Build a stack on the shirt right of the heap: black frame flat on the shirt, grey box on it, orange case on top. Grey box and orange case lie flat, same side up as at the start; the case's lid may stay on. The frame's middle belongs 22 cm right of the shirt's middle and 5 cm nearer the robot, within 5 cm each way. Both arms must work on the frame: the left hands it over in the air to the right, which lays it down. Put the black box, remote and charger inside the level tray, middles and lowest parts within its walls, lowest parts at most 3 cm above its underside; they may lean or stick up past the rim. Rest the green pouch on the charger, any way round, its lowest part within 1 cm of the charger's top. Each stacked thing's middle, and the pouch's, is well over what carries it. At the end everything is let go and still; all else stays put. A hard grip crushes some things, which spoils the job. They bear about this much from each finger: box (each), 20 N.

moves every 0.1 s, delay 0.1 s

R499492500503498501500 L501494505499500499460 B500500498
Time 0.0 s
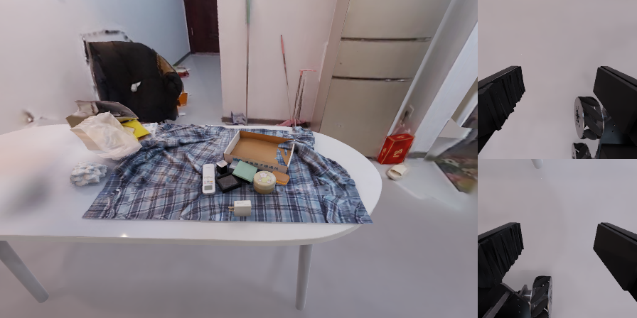C537 R599724282500597526600501497072e603621196 L386730255499598519600501502072e385614182 E500539

R502485498505496501500 L504486512499500497460
R501467495509491503500 L505471524499501495479
R499451495514487504500 L507459532498502493490e468502518
R498443492516485506500 L506452538497502492500e465504527
R500437491517483506500 L508446542496502491500
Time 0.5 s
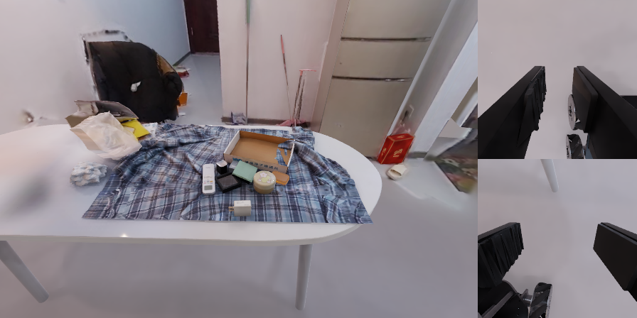C537 R595705282487589544599508513072e614612185 L388716264507599513600493502027e377615188 E500539

R504437491511481506500 L509444545497502491500
R506437493505480506500 L509444545497502491500
R510435498499478506500 L509442543497502491500
R514438499493477505500 L509442541498502492500
R518436503486476504500 L510439537499503493500
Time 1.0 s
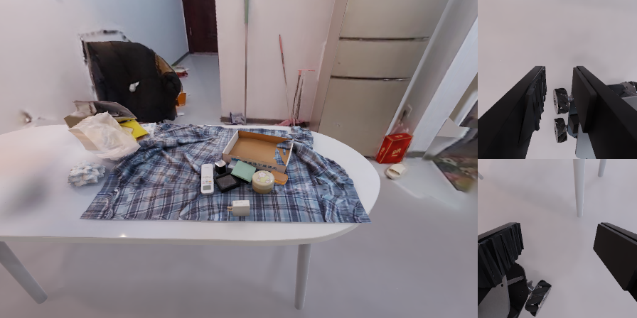C537 R596666280454579540583522551072e654586190 L392685285525597503597475500026e365619213 E500539

R520438504481476503500 L510439534499503494500
R517435509480475501500 L511437530499503495500
R513435511478476500500 L512435528500504496500
R495437517483481496500 L514434521500505497500
R479441520488486492500 L514433517501505498500
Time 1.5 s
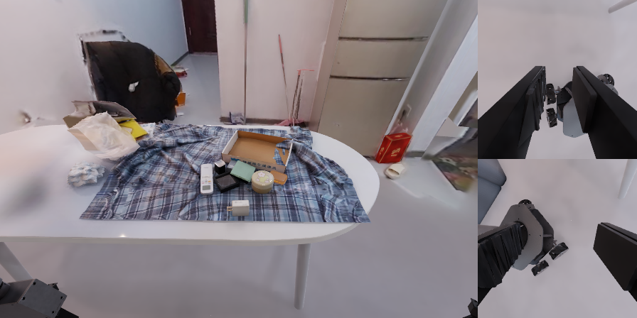C537 R602636282445583490558547566072e675563227 L397655297533595497594467497026e362618239 E500539

R462454518495492488500 L517435514503509499500
R451465519502497486500 L521435513504512500500
R444475516507500485500 L530441515508521503500
R442483516510503484500 L538447517511529505500
R440485515511504484500 L544458518514536507500
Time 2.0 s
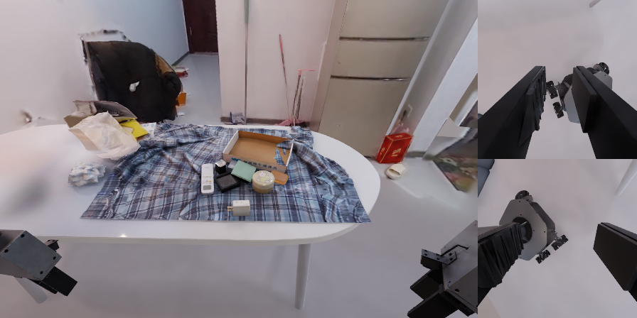C537 R577615291464592486565536567072e664530269 L409623304530595495591470471026e369608271 E500539

R438486516512505484500 L547469519517540508500
R442487514512503486500 L547481518517540508500e525471533
R446488513511503487500 L546488517516540508500e523475525
R462492510507502491500 L543494516516540509500
R477495506504500495500 L543497516517540508500
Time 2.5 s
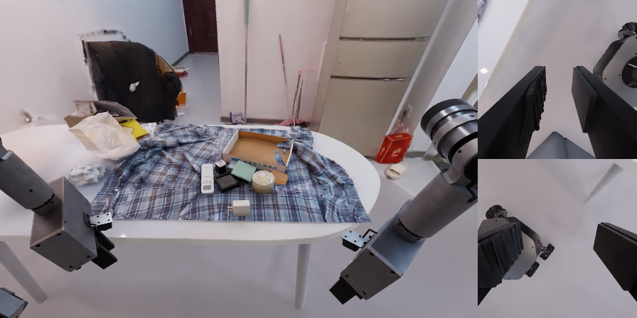C537 R548608299488599506577505563072e623504291 L433611314516598507546499411026e384594291 E500539

R489498503502500497500 L542499515516540509500
R496499501 L544498515516540509500
L540498514515536507500
L536498513514532506500e517492505
L525499509510522505500e514496502
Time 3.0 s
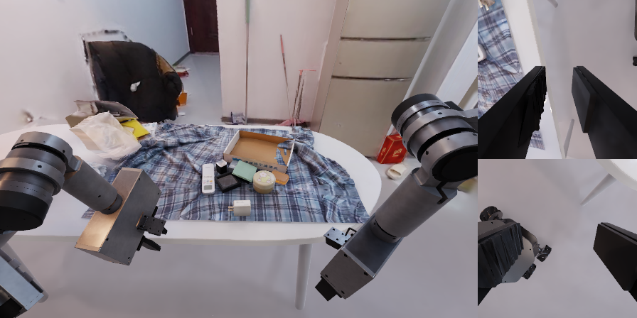C537 R544607300492599509578500563072e614502293 L456610323515596526474529408026e394586297 E500539

L516500504506513503500
L507500501503507502500
hold
hold
hold
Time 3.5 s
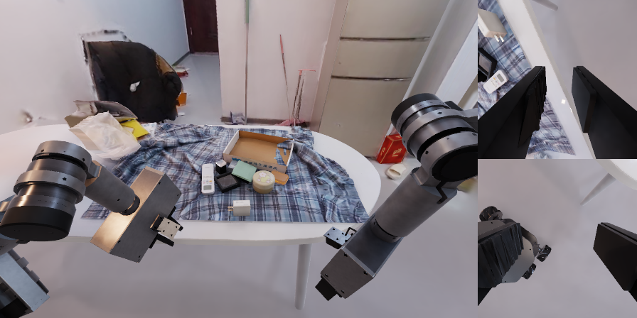C537 R544607300492599509578500563072e614502293 L462609325516594530457534416026e396584298 E500539

Le490489505
Le482478510
L498499502e479472511
Le480470510
L498501500e478466510
L498502499e477462509
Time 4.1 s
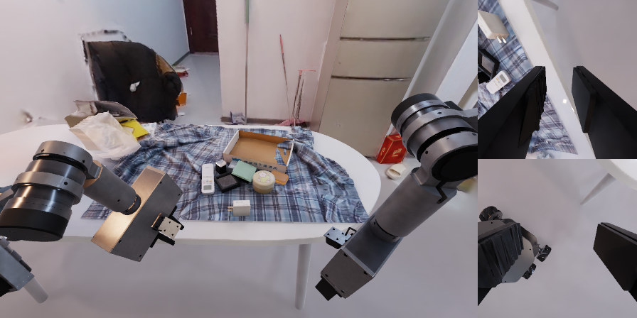C537 R544607300492599509578500563072e614502293 L462609325516594531456535417026e390575302 E500539

L497502499e478459508
L496503499e478456507
L497503499e481455505
L497503499e482453503
L496503499e484453501
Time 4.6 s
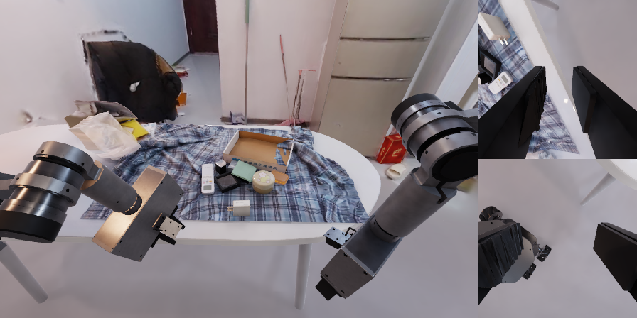C537 R544607300492599509578500563072e614502293 L463608325516593532455536418026e384560305 E500539

L495503499e487461500
L496503500
L497503499
L499502499
L499502499
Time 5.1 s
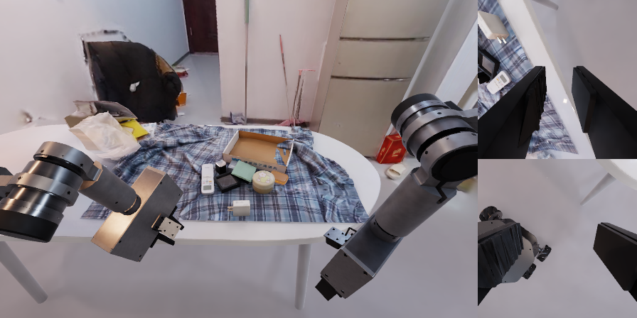C537 R544607300492599509578500563072e614502293 L462609325516594531456535417026e381550305 E500540

L499502499
hold
E500607
E500607
E500562
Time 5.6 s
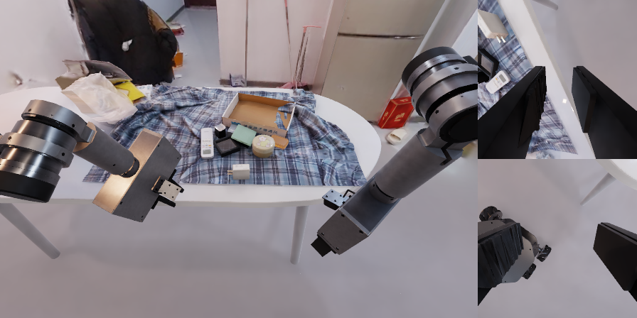C547 R545607298492599509577500564072e615502292 L463609322515594531458535416026e381548301 E500549

E500515
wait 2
B504502499
B509504497
B513506496
B516507495
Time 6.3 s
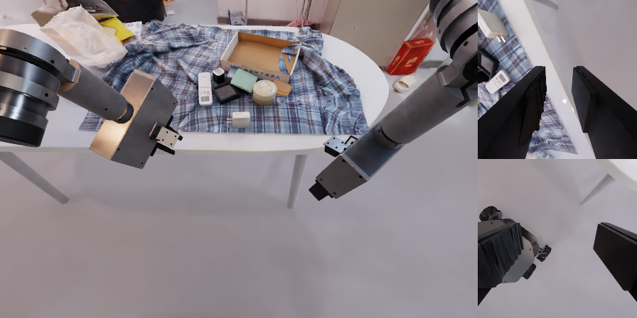C560 R545607298492599509578500563072e615502291 L463609323516594531457535417026e381547303 E500560

B517507494
B517507494
B517507494
B517508494
B517508494
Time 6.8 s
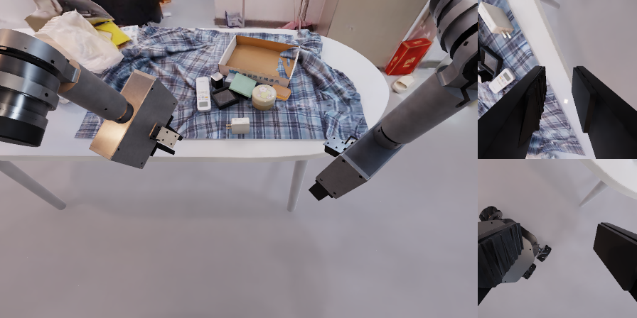C560 R545605298492599509577500564072e615500291 L463607321515594531458535416026e381545301 E500560

B517508493
B517508494
B517507494
B517507493
B517507494
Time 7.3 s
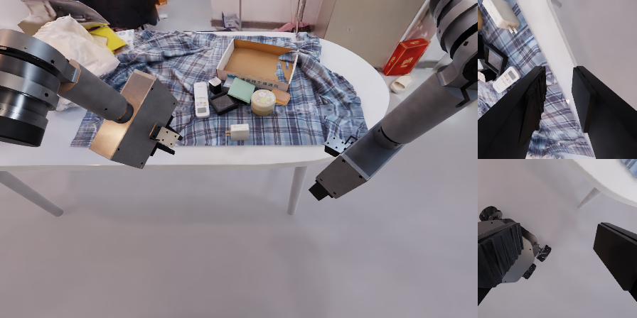C560 R545604299492599509577500564072e615499292 L463606323516594531457535417026e381545302 E500560

B517508494
B517508494
B517508494
B517508493
B517508494
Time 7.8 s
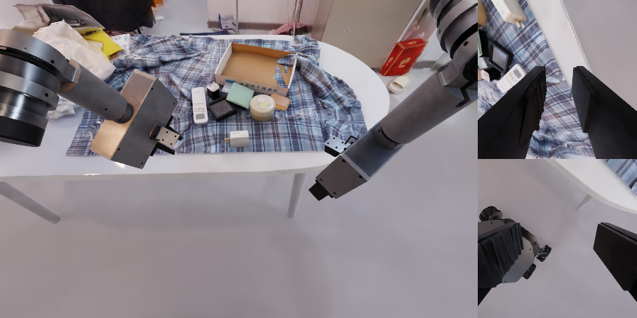C560 R545603299492599509578500563072e615498291 L463605324516594531456535417026e381543304 E500560

B517508494
B517507494
B517507494
B517507494
B517508493
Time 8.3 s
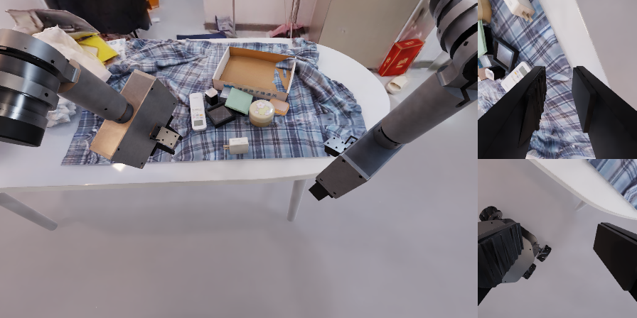C559 R546604299492599509578500563072e615499291 L464606323516594531457535417026e382544303 E500560

B517508493
B517508494
B517508494
B517508494
B517508494
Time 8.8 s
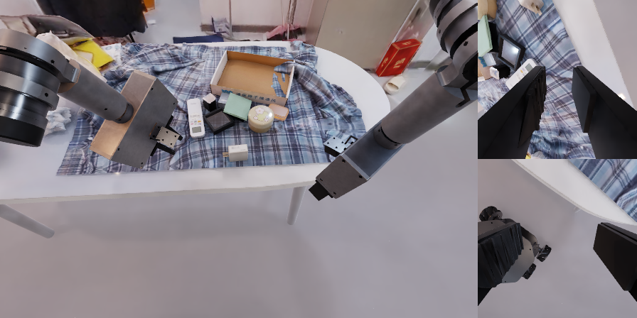C560 R544604299492599509577500563072e614499292 L462606323516594531457535417026e380545303 E500560

B517507494
B517507493
B516507494
B516508494
B516508494
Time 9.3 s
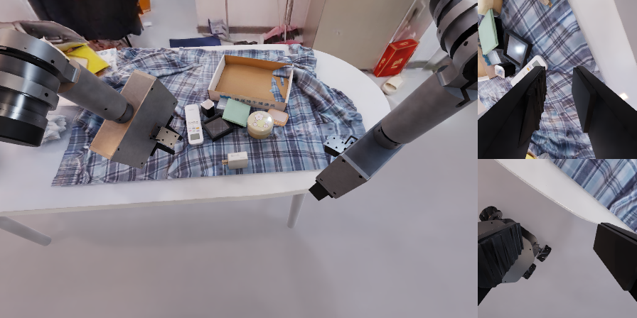C560 R546604297492599509578500563072e616499290 L464606322516594531457535417026e382544302 E500560

B517508494
B513506495
B508504497
hold
hold
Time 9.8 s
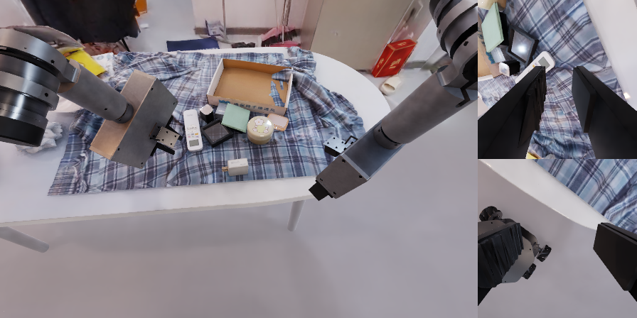C559 R543603298492599509578500563072e613498291 L462605323516594531457535417026e380544303 E500560

hold
hold
R493501504501496501474
R487502507501491502474
R472503516501480504492
R459504523502471505500
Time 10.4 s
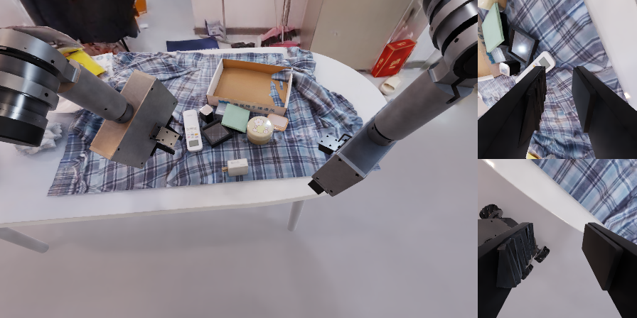C559 R539603301489599509570501572048e612501293 L462605323516594531456535417026e380544303 E500560

R450506528503465507500
R444507531503461508500
R446508529502463507500
R449507527502465506500
R461516518501477504500
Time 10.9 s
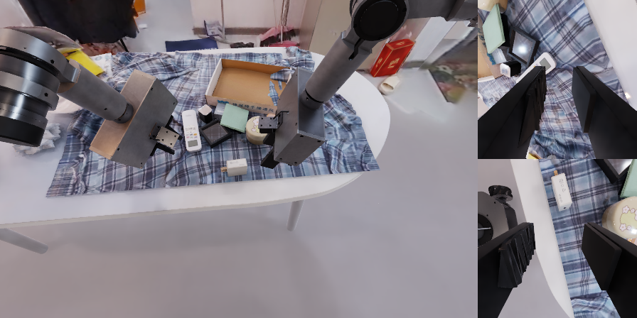C559 R509606319471596501500499600047e600518302 L462605323516594531457535417026e379544303 E500560

R472525509500488503500
R485525502500494501500
R493520499
R497510499
R499503499
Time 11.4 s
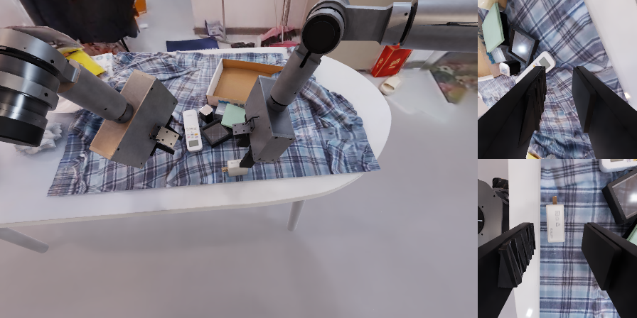C559 R501615321469595497489499599047e591528305 L462605323516594531457535417026e380544303 E500560

hold
hold
R497508499499498500500
R494516498499496500500
R493523497
R492527498
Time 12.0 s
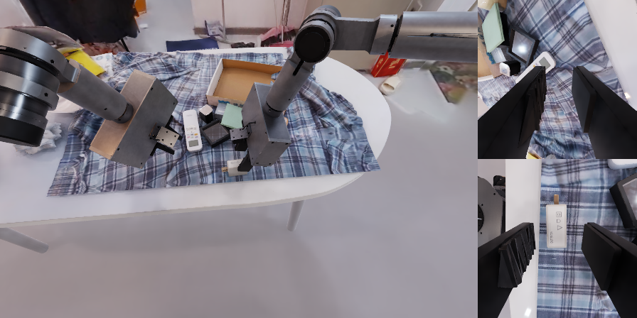C559 R500620321469595496487500599047e589531305 L462605323516594531457535417026e380544303 E500560

R493522498
R495516498
R498508499
R500503499
hold
